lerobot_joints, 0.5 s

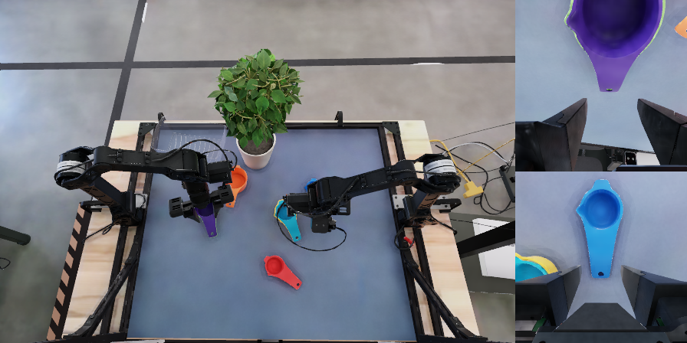R joints 2 104 68 -56 15 -84, 34 -150 59, 27 -3 -96, -5 -100 2, 46. L joints 9 88 59 -60 22 -97, -23 192 105, -38 -10 -92, 29 -96 -1, 46. Camera -292 27 1025, 42 1 -91, 1 -100 -1
{"right_j1.pos": 2.3, "right_j2.pos": 104.2, "right_j3.pos": 67.7, "right_j4.pos": -56.2, "right_j5.pos": 15.4, "right_j6.pos": -84.1, "right_grip.pos": 58, "left_j1.pos": 9.4, "left_j2.pos": 88.3, "left_j3.pos": 59.2, "left_j4.pos": -60.0, "left_j5.pos": 22.4, "left_j6.pos": -97.5, "left_grip.pos": 58}

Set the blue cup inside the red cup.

{"right_j1.pos": 1.6, "right_j2.pos": 106.1, "right_j3.pos": 65.1, "right_j4.pos": -51.3, "right_j5.pos": 14.9, "right_j6.pos": -85.3, "right_grip.pos": 73, "left_j1.pos": 9.4, "left_j2.pos": 88.3, "left_j3.pos": 59.2, "left_j4.pos": -60.0, "left_j5.pos": 22.4, "left_j6.pos": -97.5, "left_grip.pos": 58}
